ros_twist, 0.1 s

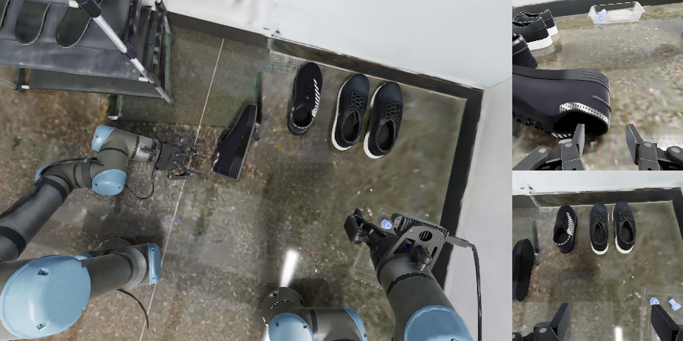R 368 -370 435, 48 0 -88, -2 -100 -1, 87. L 396 102 85, 3 -83 -56, -100 2 -9, 50. Camera 336 -112 1079, 9 3 -100, 27 -96 0

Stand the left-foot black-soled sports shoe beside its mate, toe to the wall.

right_twist: {linear: {x: 0.000, y: 0.000, z: 0.000}, angular: {x: 0.00, y: 0.00, z: 0.00}}
right_gripper: {position: 0.088}
left_twist: {linear: {x: -0.003, y: -0.027, z: -0.037}, angular: {x: 0.00, y: 0.00, z: 0.00}}
left_gripper: {position: 0.050}
